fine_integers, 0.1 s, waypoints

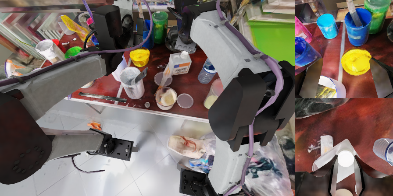R 495 1 160, 66 -8 -75, -12 -99 1, 28. L 450 252 231, 94 23 -24, 19 -97 -16, 86. Camera 52 -3 562, 37 21 -90, 33 -94 -9
49515,148,16030,28876,-1650,10919,2801,44951,25197,23110,-22915,-777,-17650,8606

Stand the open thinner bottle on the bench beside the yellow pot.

49325,59,17552,28572,-1876,11373,0,44851,21740,23664,-24175,2673,-19211,8660
